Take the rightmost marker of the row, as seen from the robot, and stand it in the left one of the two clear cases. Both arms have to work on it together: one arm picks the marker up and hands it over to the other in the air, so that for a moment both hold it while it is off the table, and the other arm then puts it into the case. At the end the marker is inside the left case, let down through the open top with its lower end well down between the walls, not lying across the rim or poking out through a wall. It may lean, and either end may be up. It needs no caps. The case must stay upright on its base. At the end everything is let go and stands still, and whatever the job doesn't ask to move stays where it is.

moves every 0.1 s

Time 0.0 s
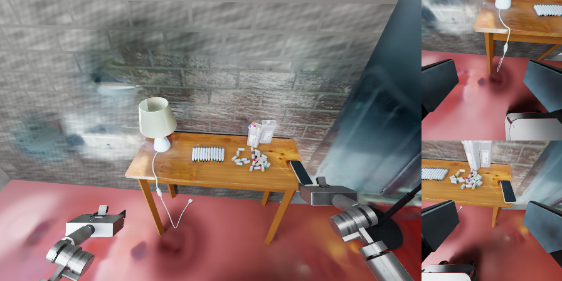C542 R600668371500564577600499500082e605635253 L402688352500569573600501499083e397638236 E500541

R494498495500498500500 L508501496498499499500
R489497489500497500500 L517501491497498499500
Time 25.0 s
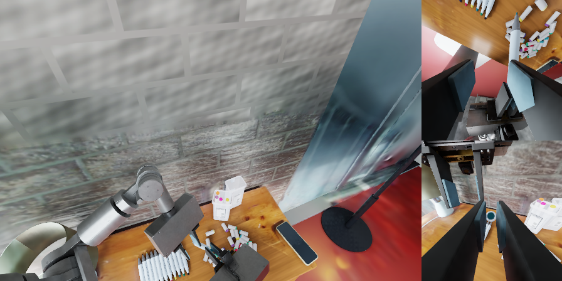C542 R499660311435529570575507566012e584632211 L486662308533590473564500577040e422620285 E500541

R516482533484514490500e530519566 L500485492
R515481535483515489500e495510562 L502487492
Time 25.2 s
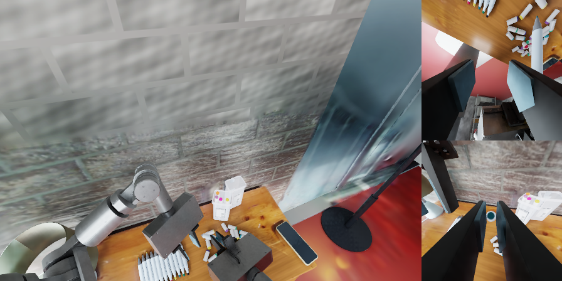C542 R504658319447544572583509555012e588635223 L486659306533591473564500577040e422620286 E500541

R515481536482515491500 L502492495e489494510
R514480536483515491500 L501497498e485493513
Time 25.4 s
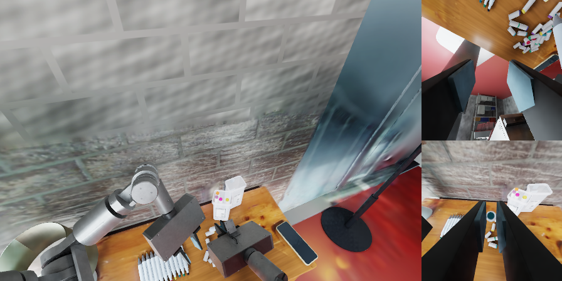C542 R507654326460558571589509544012e580635235 L487657305533590472564500577040e420619287 E500541

R513480536482516492500 L498500501
R513478537483516492500e462478571
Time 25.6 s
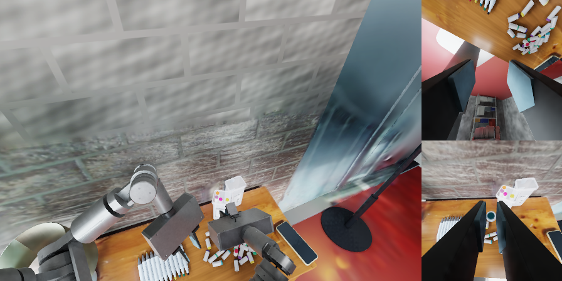C542 R511651334473571565595508531012e570631248 L486657305533590473564500577040e419618288 E500541

R513479537484516492500e486470593
R516478540485515491500
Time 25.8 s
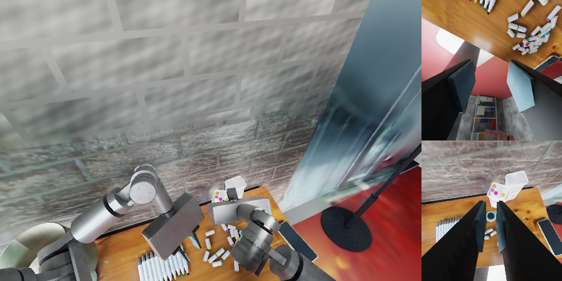C542 R514648341486581557598505518012e567624267 L486657305533590473564500577040e418618289 E500541

R513481532489511492500 Le493496506
R508486522492508495500e501465549 Le492495507
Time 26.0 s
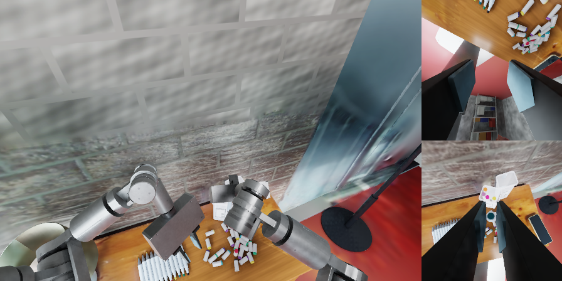C542 R516645347494586551599502510012e566616280 L486657305533590473564500577040e417618289 E500541

R504493512496504498500
R502495505
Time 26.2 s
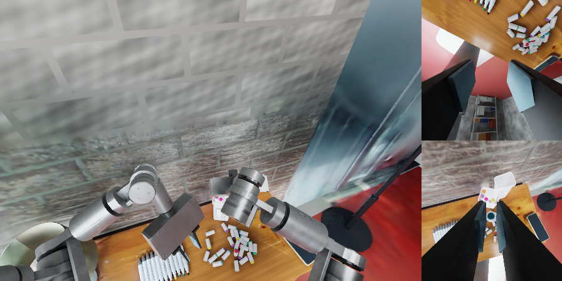C542 R517643349496587550600501508012e566612285 L486657305533590473564500577040e417618290 E500541

hold
hold
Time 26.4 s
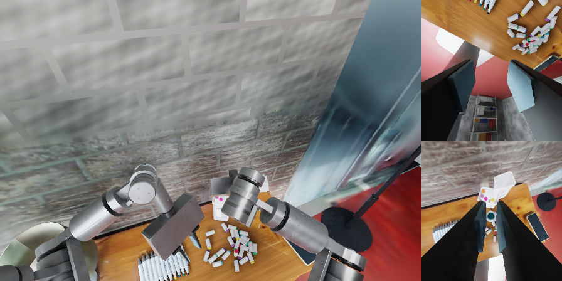C542 R517643349496587549600500508012e566612285 L486657305533590473564500577040e417618290 E500541

hold
hold
